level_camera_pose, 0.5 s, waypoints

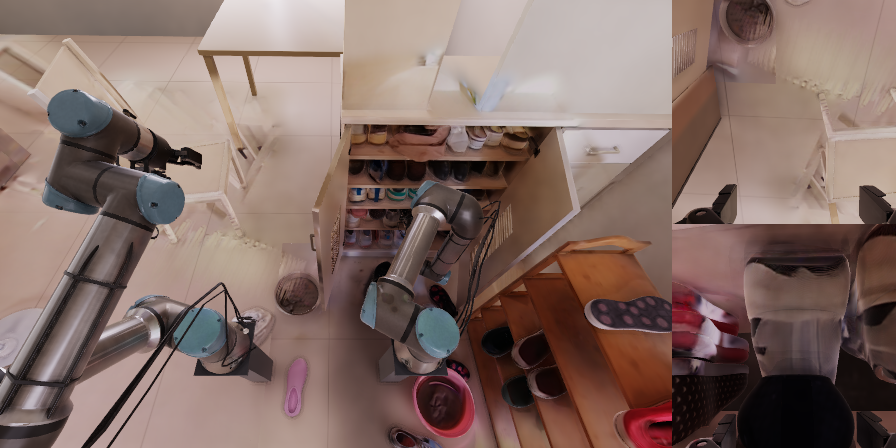R 398 1111 860, 17 19 97, -98 0 17, 87. L -402 547 551, 2 87 50, -100 3 -3, 87. Camera 1244, 1 83 56, 100 -1 0
R600778465517519597402500517087 L399637388502587550400503497087

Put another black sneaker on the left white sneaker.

R600767428527530591404500529088
